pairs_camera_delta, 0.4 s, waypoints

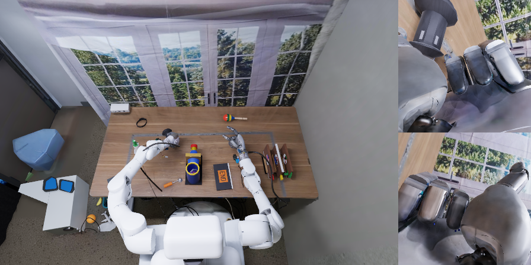R 166 6 1464, -90 -42 10, -32 50 -81, 95, tips -59 -116 225, -58 -230 224, -17 -149 123, 4 -150 118, 19 -160 112. L -207 44 1612, -37 -35 86, 89 -40 23, 73, tips -78 118 225, -80 205 225, -35 144 125, -13 145 122, 3 153 113. Camera 1442, -2 -53 -85

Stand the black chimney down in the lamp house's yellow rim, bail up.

L: position x=-10 y=-11 z=+27 rotation rx=-0.1 ry=+0.0 rz=-0.2 grip=-39 thumb thumb_x=+5 thumb_y=+12 thumb_z=+0 index index_x=+5 index_y=-12 index_z=+1
